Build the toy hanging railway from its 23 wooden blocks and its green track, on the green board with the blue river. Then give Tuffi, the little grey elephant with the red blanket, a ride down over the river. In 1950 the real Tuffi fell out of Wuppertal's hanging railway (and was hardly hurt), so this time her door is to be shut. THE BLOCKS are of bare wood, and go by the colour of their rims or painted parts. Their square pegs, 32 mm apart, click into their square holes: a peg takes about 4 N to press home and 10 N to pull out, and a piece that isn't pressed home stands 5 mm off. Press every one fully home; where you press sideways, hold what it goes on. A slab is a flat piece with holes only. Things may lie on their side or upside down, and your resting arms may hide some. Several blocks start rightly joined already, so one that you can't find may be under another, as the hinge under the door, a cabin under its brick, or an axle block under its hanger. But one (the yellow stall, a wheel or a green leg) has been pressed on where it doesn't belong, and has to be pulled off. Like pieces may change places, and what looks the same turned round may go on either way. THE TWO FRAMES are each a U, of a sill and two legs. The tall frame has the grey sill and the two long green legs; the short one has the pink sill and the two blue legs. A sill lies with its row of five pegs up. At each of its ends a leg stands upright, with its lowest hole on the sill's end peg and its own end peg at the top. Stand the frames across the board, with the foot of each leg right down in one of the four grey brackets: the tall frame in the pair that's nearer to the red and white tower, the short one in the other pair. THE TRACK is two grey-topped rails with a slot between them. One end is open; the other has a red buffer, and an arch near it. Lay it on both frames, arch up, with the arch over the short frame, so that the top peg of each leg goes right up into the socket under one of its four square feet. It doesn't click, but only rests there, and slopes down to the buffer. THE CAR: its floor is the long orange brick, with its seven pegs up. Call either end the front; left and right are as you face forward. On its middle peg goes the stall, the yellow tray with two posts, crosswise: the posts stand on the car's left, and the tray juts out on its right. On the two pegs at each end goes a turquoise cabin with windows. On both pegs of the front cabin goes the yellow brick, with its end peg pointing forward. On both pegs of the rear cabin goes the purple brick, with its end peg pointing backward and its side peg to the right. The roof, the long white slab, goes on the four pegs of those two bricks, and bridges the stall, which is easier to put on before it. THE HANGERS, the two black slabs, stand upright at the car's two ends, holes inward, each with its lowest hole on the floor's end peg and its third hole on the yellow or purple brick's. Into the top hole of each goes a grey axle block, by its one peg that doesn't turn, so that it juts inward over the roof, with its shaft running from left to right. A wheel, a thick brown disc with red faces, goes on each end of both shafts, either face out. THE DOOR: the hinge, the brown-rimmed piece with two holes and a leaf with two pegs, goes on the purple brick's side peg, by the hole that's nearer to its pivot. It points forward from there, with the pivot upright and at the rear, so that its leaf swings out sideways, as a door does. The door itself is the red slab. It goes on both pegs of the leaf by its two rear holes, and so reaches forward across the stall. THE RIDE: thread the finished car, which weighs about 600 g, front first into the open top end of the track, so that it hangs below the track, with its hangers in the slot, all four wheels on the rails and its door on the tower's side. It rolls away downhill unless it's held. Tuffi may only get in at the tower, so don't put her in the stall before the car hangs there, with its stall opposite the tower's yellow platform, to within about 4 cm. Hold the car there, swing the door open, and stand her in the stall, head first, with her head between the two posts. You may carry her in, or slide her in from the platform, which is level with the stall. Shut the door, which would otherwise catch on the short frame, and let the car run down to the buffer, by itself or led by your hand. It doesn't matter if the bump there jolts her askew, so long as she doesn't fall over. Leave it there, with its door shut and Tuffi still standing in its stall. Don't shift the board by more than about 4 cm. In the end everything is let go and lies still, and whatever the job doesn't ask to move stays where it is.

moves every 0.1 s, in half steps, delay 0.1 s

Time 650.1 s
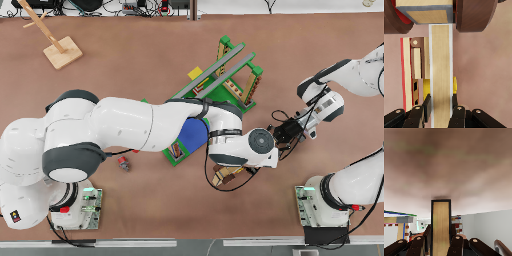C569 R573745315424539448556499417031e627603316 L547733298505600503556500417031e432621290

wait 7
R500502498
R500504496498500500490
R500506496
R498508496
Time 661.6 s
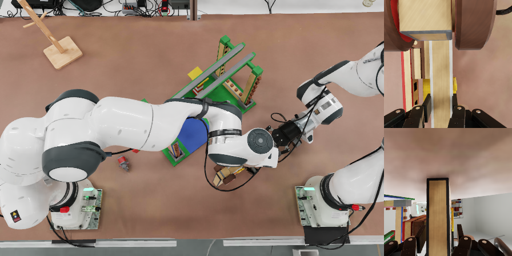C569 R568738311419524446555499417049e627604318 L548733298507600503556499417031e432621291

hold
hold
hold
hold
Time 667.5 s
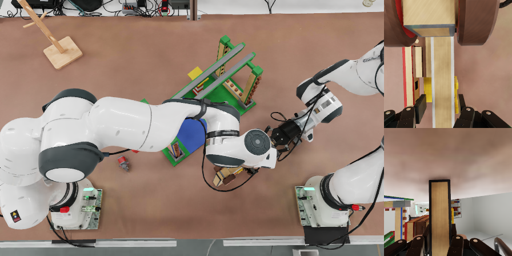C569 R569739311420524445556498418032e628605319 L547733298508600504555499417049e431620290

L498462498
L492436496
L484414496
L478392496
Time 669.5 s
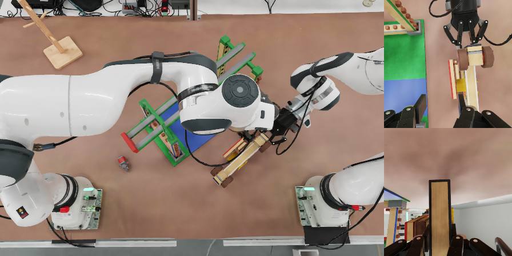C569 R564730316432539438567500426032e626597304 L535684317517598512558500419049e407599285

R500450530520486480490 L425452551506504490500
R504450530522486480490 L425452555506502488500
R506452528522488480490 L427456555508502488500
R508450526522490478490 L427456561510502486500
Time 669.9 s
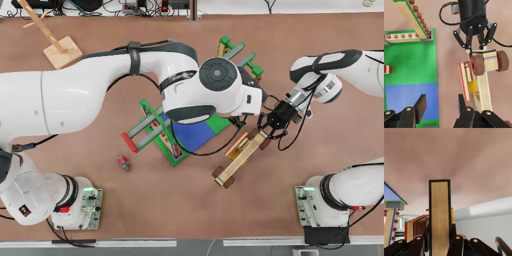C569 R564724319440549437572500431032e627593294 L529677327523596516558500419049e399595282

R510448524524490478490 L429458563510502486500
R510450522524492480490 L433462559510502484500
R512448518526494478490 L435466565512500482500
R512448512526496478490 L437470571516500478500
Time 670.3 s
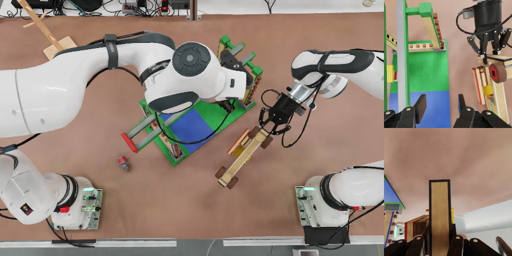C569 R566718322448560439576499435032e629590283 L523671338530593522559500419049e393593278

R512454506526498480490 L441474563514500480500
R508452498528500478490 L443480569516500478500
R504452490530502476490 L445484573518500474500
R502458490526502480490 L453488560516500478500
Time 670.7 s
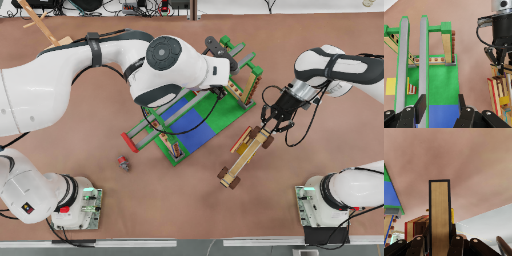C569 R567712322455570444577498436032e631590270 L518668350540586530560500420049e388591276

R492456480530500478490 L453494560518498478500
R482456474532500476490 L457496562520498476500
R470454464536500474490 L461494562520498476500
R462454456538500472490 L459496562520498478500
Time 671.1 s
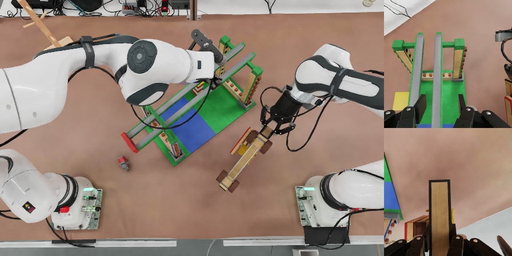C569 R565707318462580452577498436032e634591254 L516667360551577538561498421049e386591276

R459458450540500470490 L463496552518498484500
R459462448540502470490 L470496544516498486500
R459468446540502472490 L476498536512498490500
R459474446540500472490 L482500532510498490500
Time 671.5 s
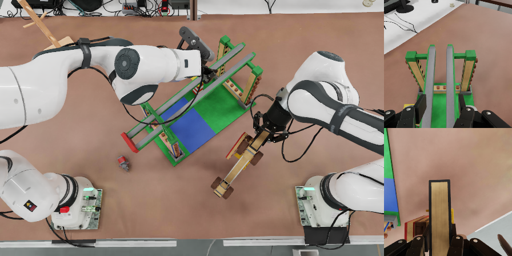C569 R558701310474590466576497436032e638597237 L513667368558568544561499421049e385591277

R457480448538500472490 L484502522506498494500
R455486448538500472490 L486502516
R451490447536498472490 L488502508
R449494447536498472490 L488500506
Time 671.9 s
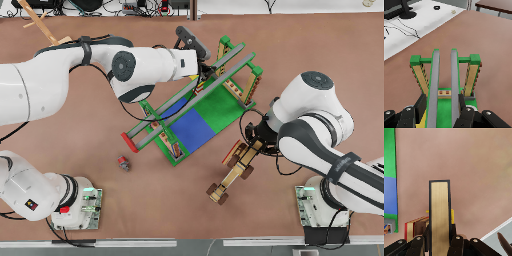C569 R551698301487598482576498435032e641604226 L512667370560565546561500421049e386591278

R447500447534498472490 L488498506
R447504445534498472490 L488498506
R447500445532498472490 L488498506
R449496447530498472490 L488500504
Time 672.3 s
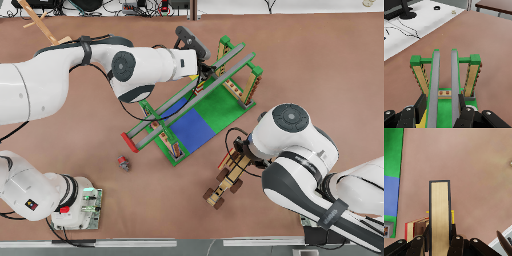C569 R543697291500600499576500435032e641607221 L512667371560565547561500421049e386591279

R462494468522498478490 L490500500
R474476486516500482490 L494498498
R484460502510500486490 L496496496
R488450508506500490490 L496494496
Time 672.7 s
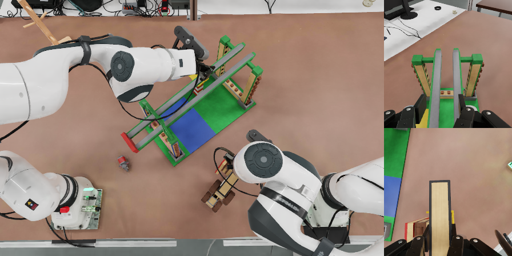C569 R539698284510599512576500435032e638610218 L511667371560565547562500421049e386591279

R480438504504498494490 L496494498
R474434500 L496496498
R474436498504498500490 L496498498
R476438500 L498500498
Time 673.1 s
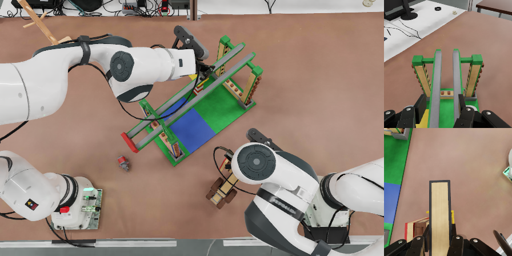C569 R540695286515598515576498435032e636610217 L511667371560564547562500421049e385591278

R478446502
R480446502502498500490
R482444504
R482440504
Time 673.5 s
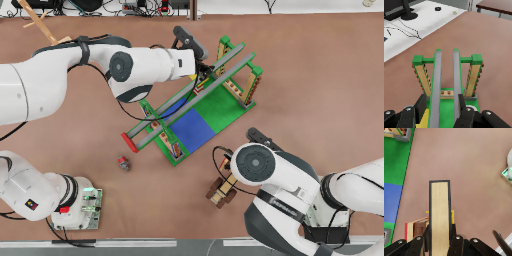C569 R540693286516598516576498435032e636610218 L511667371560564547562500421049e385591278

R480444504502498502490
R480448502
R480454502
R482458500
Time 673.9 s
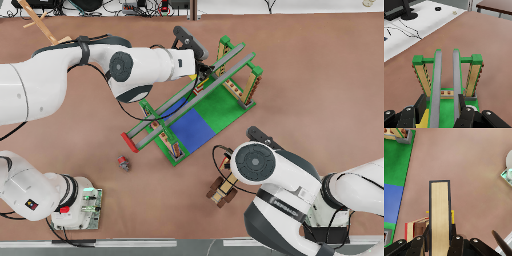C569 R539691286516597516576498435032e636610218 L511667371560564547562500421049e385591278

R482460502
R482460502
R482464500
R486474500
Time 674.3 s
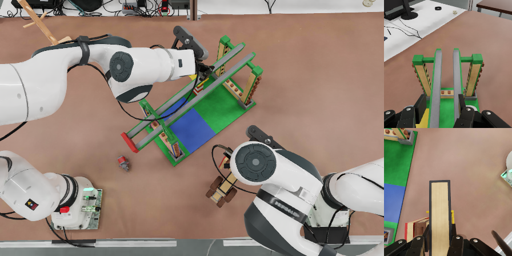C569 R539688286516597517576499435032e636609218 L511667371560565547562500421049e385591278

R492488500
hold
R500506500
R502508498
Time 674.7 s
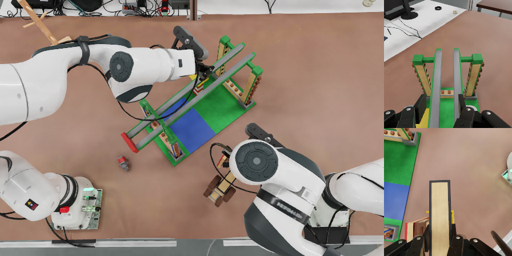C569 R537684286515597517576500435032e635609218 L511667371560565547562500421049e385591278

R500508498
R500508498
R500508498
R500506498
R500506498
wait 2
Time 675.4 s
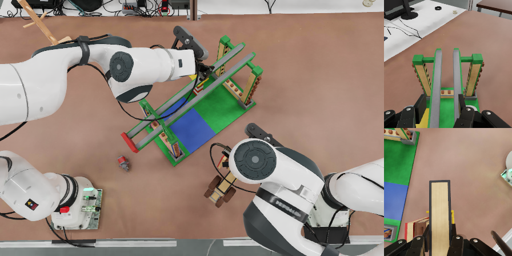C569 R537685286515597516576499435032e635609219 L511667371560565547562500421049e385591278

hold
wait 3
R506488512502502500490
R514476522
R524458536502504500490
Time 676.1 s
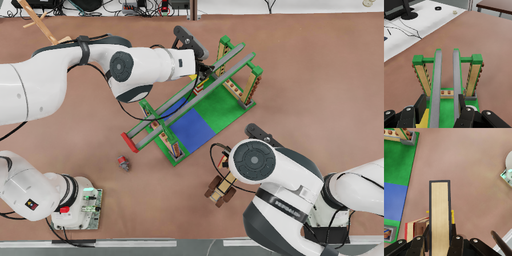C569 R538685286516597517576499435032e635609219 L511667371560565547562500421049e385591278

R532442546502504500490
R543426554502506498490
R551414561
R555406563500504496490
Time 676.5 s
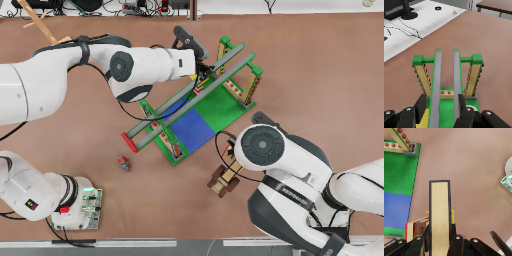C569 R542679294517597518573500432032e636608220 L511667371560565547562500421049e385591278

R555402565502502496490
R557406569502502496490
R559408571502502496490
R563414573502502496490
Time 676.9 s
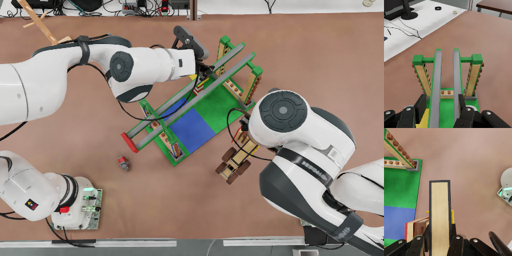C569 R549668305518597518571500429032e636606222 L511667371560565547562500421049e385591278

R565416575
R563424571502500496490
R559428567502500496490
R548442548
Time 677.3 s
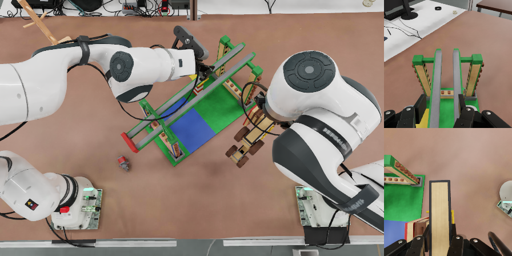C569 R559658317520596519569500427032e634605223 L511667371560565547562500421049e385591278

R544444548500498496490
R545444550500498496490
R540448544
R541446550498498498490
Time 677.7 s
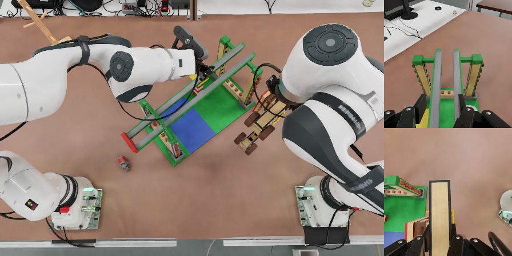C569 R566652326521596521567501426032e633605224 L511667371560565547562500421049e385591278

R543446554
R538452548496498498490
R539450554
R541450558496498496490
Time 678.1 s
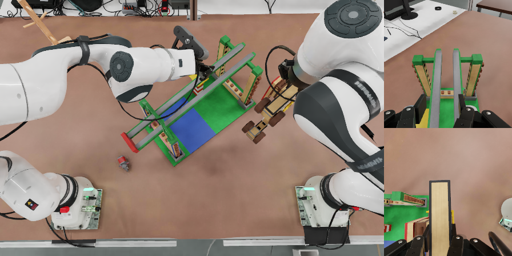C569 R573647335522595521566502425032e632603226 L511667371560565547562500421049e385591278

R535452552496496496490
R539450556496498496490
R541448558
R535452552
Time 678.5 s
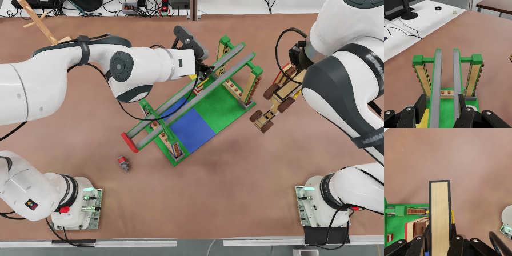C569 R580643344523595521564501423032e630601230 L511667371560565547562500421049e385591278

R537450556496496498490
R539448560
R533452554498496498490
R535450560
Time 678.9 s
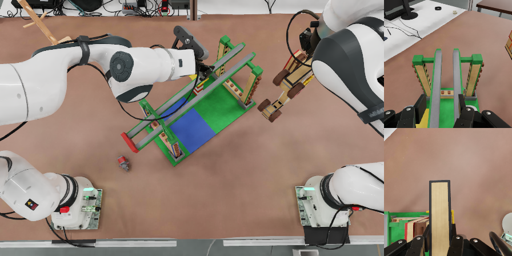C569 R587639352524595520563500422032e628598235 L511667371560565547562500421049e385591278

R535448566498496498490
R529452558
R529450566500496498490
R529450572
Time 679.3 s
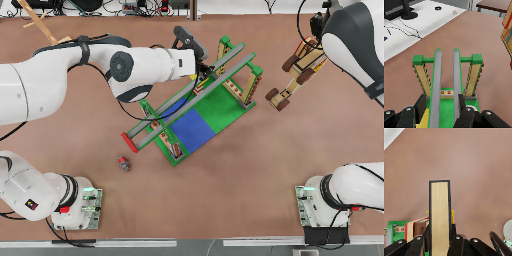C569 R593635361526595520562500421032e627596241 L511667371560565547562500421049e385591278

R523452566
R523452574
R523452580500494500490
R519454574
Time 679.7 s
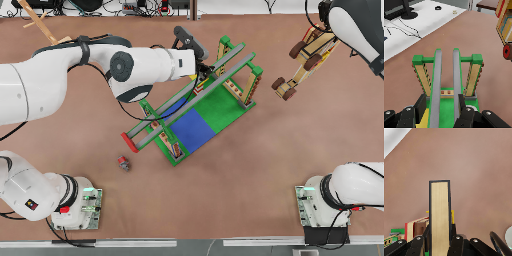C569 R599631370527594519561499420032e626593248 L511667371560565547562500421049e385591278

R515454582
R511454588502494500490
R507456580502494500490
R497460588502494500490
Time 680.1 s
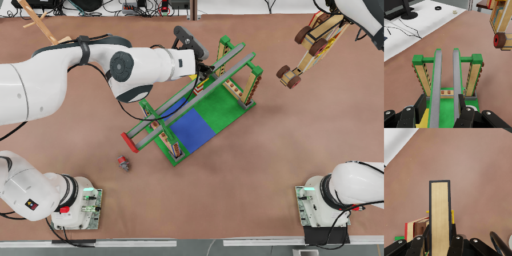C569 R603628381528594519559499420032e625591257 L511667371560565547562500421049e385591278

R487464594502492502490
R481468584502492502490
R469472588500492502490
R459474590500494502490
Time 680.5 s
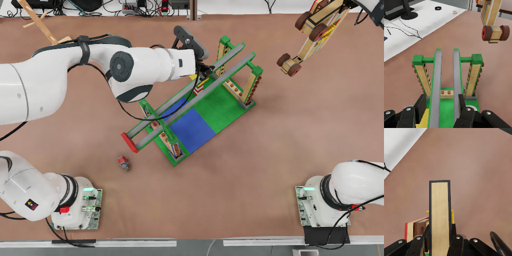C569 R604627393528594519560499420032e625590269 L511667371560565547562500421049e385591278

R459474578
R449476577
R445476577
R449472563
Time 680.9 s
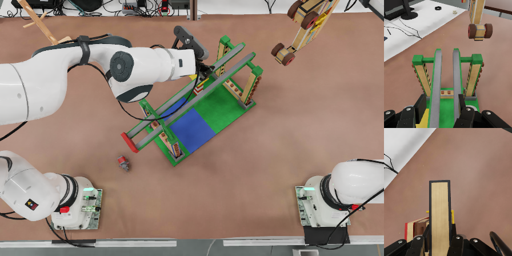C569 R599628405528594520561499420032e625591282 L511667371560565547562500421049e385591278

R439472563
R433472559
R436470547
R436472539
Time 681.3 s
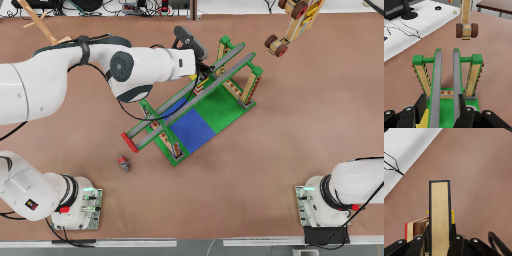C569 R593628415529594520560499420032e624594295 L511667371560565547562500421049e385591278

R442472531498496504490
R448470525
R460468514
R464470510500496506490
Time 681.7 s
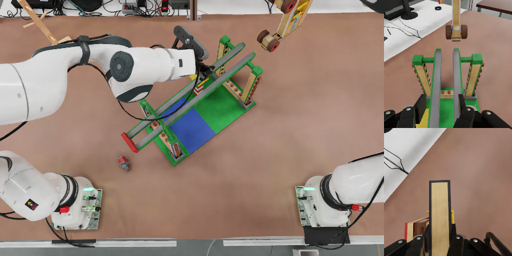C569 R587628421529594520560498420032e622598306 L511667371560565547562500421049e385591278

R470470506500496506490
R472468504
R474468500
R472470500
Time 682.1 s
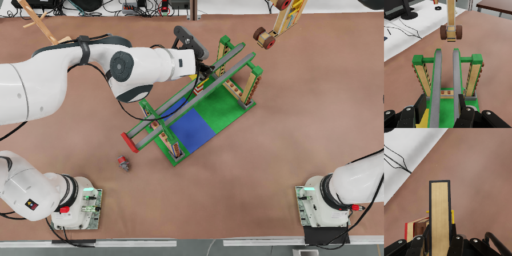C569 R584628424528594520560499420032e620601310 L511667371560565547562500421049e385591278

R472472502
R472474502
R476474500
R480474496
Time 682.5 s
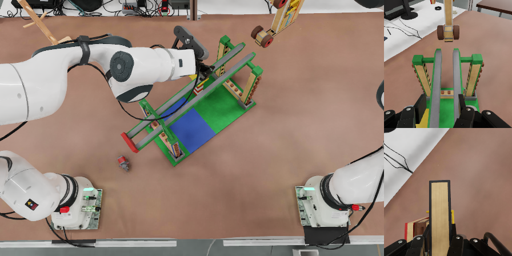C569 R582628426528594520560499420032e619603313 L511667371560565547562500421049e385591278

R486472492
R488470490
R490470488
R490474488
